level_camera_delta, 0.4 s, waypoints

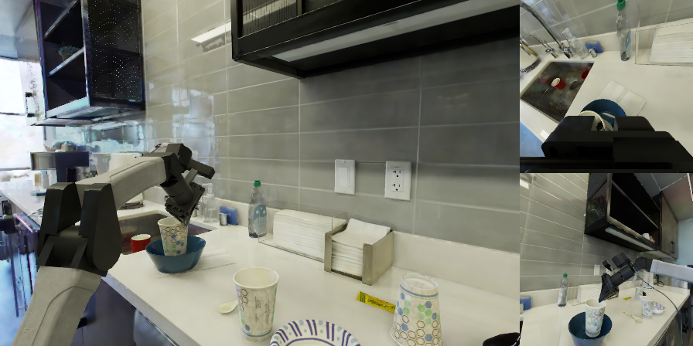R -219 224 805, 10 61 79, 88 31 -36, 3. Camera 370, 0 10 99, 100 1 0

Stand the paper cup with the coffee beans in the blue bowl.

R501526507495500500497
